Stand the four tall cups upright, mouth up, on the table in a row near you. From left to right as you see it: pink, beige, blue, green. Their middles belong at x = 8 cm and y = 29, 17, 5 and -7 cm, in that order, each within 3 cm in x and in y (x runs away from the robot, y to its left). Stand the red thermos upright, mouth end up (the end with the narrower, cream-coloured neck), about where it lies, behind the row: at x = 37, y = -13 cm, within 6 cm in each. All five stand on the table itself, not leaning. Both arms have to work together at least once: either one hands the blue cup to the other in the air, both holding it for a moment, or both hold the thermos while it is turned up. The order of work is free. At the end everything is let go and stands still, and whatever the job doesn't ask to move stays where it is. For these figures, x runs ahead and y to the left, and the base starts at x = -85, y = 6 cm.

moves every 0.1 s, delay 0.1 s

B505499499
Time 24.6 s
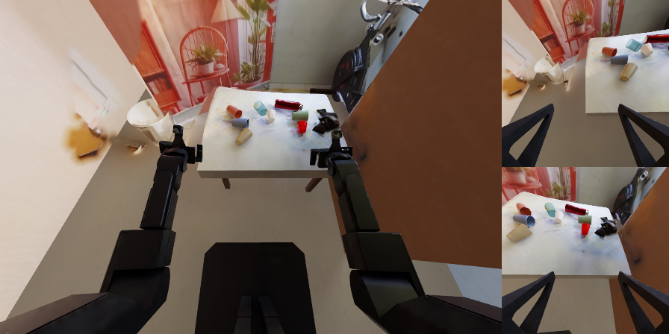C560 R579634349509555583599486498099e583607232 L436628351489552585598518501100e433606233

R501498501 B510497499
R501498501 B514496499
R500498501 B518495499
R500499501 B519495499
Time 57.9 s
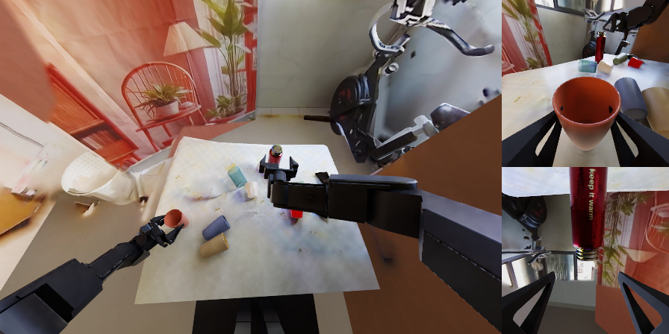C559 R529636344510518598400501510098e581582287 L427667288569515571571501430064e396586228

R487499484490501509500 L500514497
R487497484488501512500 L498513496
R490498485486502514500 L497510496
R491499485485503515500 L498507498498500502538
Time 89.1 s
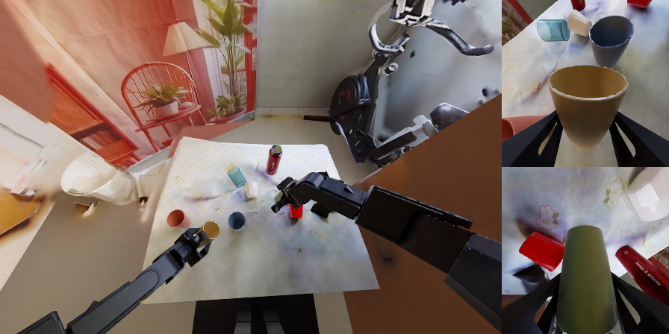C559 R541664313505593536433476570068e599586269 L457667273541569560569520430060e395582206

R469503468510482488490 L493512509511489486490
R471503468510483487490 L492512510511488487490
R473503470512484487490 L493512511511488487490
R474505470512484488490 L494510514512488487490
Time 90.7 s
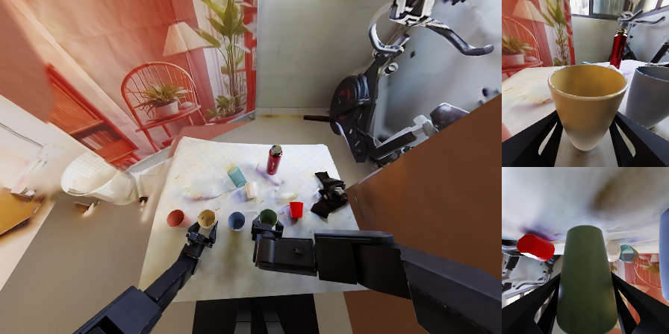C559 R518667289514557581401500517068e573601260 L458673289534508594594502466060e420601213

R499503496 L497501500
R500503496 L497501500
R500503496 L497501500
R500503495 L497501500
R500503495 L498501500
R500503495 L498502499
R500503495 L499502499
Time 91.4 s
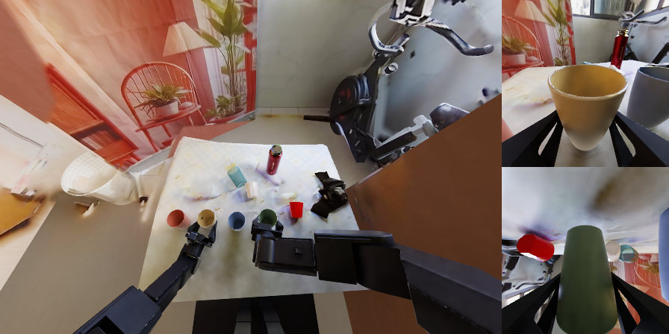C559 R518667289514557581401500517068e573601260 L457673289533508594594501467060e420601213

R500503496
R500503497
R500502499
hold
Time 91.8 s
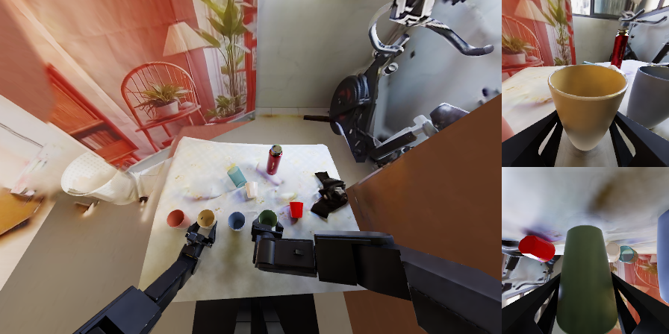C559 R518668288514557581401500517068e572601260 L457673289533508594594501467060e420601213

hold
R499501499
R499501499
R499501499
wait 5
R500505500 L500502500
R500508501 L500504500
R501509501 L500507501
R501508501 L500508502
R501507501 L501507502
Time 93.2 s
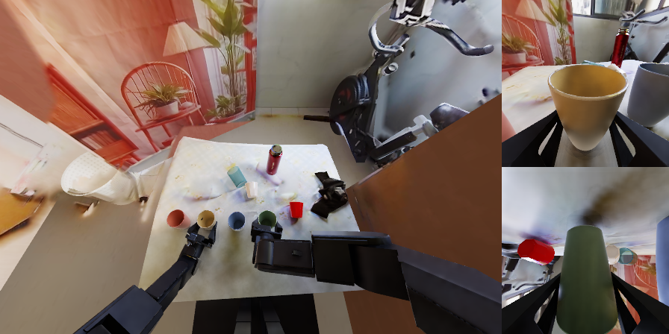C559 R518670288514557581401500517068e571601260 L457675289532508594595501467060e421601213

R501506501 L501506500
R501505501 L501504499499500500540
R501505500 L501502500499500500540
R500503501499500500532 L502500500500501500535
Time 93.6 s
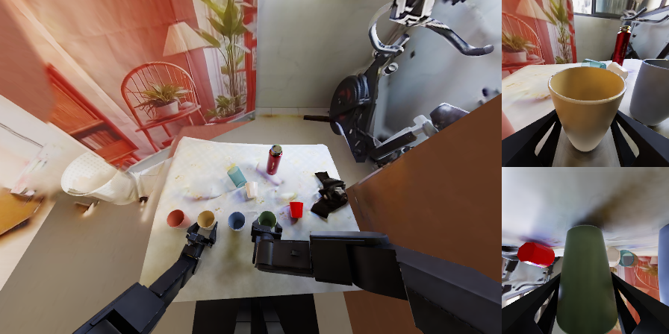C559 R518672288514557581401500517068e570602260 L457677289532508594595501468075e422602215

R500502500499500500532 L502500500500501500515
R500501501500500500528 L502500500
R500500501500500500508
hold
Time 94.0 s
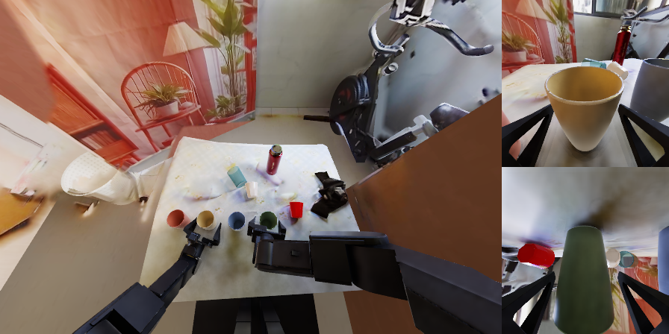C559 R518673288514558581401500517098e570602260 L457677289532509594595501468100e422602215

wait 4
L497497493
L493494487500501501500
R503498498 L491485478
R506496495500500499500 L488479471
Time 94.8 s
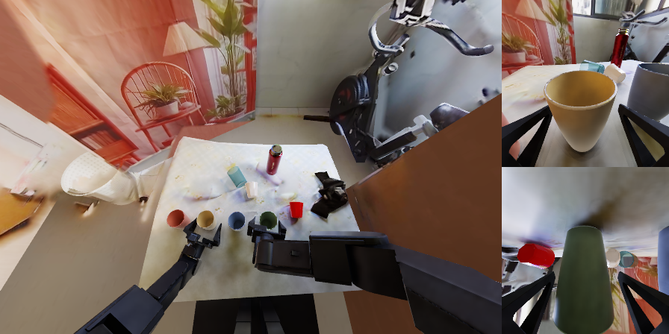C559 R518673288514558581401501517098e570602259 L457675287533509594594500467100e420600211

R503489488 L491463474
R501485481 L493452480
R500476476 L497449491504500497500
R500468476 L499455498503499497500
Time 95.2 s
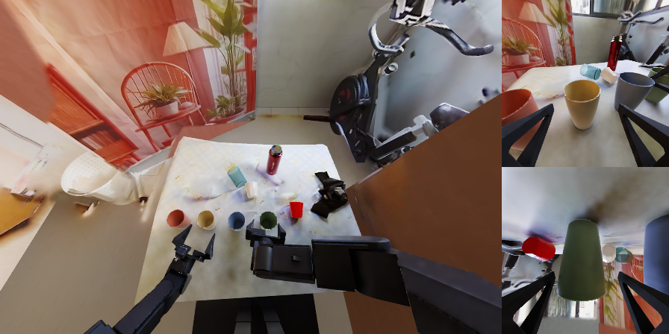C559 R517667283514557581401503515098e571603256 L454662276533511594594501467100e412592198

R499464482499502503500 L500468502
R499464487499502503500 L499475502
R502468494499502503500 L497490499
R504474497499502503500 L496497499
